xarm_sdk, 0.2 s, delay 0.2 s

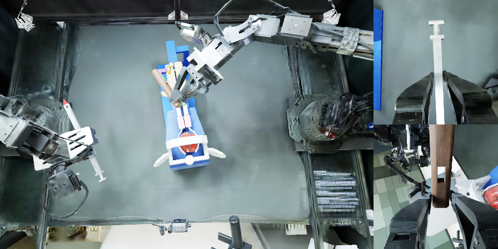R -7 -2 303, -51 75 -42, 20 -37 -91, 24. L -113 235 174, -10 -23 -97, -39 91 -18, 11. Camera -198 -18 812, 25 -1 -97, -2 -100 1
right.set_servo_cartesian([-6.9, -2.0, 303.5, -114.9, 1.9, 33.2])
right.set_gripper_position(332)
left.set_servo_cartesian([-113.5, 235.4, 173.6, -169.5, -10.4, -158.8])
left.set_gripper_position(152)

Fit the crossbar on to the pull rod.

right.set_servo_cartesian([10.3, 29.3, 331.9, -106.6, 2.0, 27.7])
right.set_gripper_position(1)
left.set_servo_cartesian([-81.5, 203.3, 221.6, -164.4, -21.2, -127.9])
left.set_gripper_position(0)
